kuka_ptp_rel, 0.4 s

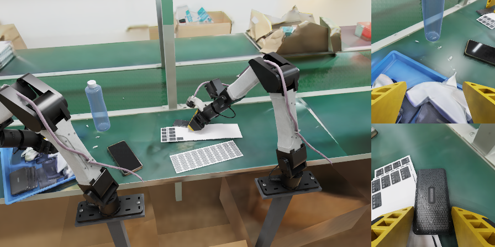R joints 25 116 60 1 -31 -25, 369 -30 17, 23 68 -69, 89 -44 -14, 55. L joints 60 110 74 -69 50 106, 260 493 104, 58 -53 -62, -65 -76 5, 83. Camera -497 141 754, 76 -12 -64, -16 -99 0

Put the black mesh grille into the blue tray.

R: PTP_REL {A1 0.02, A2 -0.32, A3 0.52, A4 -1.06, A5 0.04, A6 0.11}
R: GRIP(47.3)
L: PTP_REL {A1 -5.51, A2 -7.06, A3 -8.62, A4 0.29, A5 0.31, A6 1.29}
L: GRIP(83.5)
